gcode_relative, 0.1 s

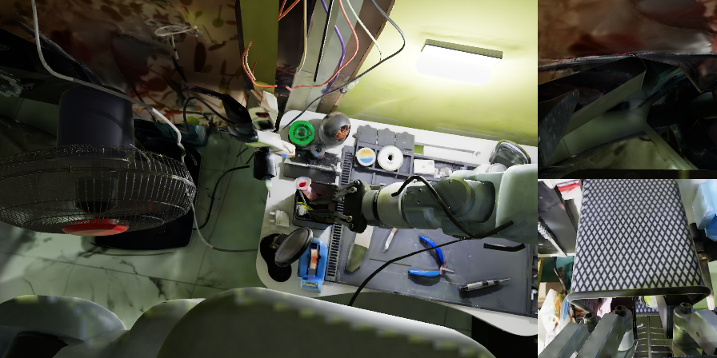R 288 -12 74, -3 72 -69, -100 -5 -1, 16. L 424 564 161, 50 -30 -82, -51 -86 0, 101. Camera 107 36 974, 23 5 -97, 21 -98 0

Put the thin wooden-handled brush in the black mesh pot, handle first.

T1 G91 G1 X1.3 Y-5.1 Z6.0 A0.0 B0.0 C0.0 S16.7
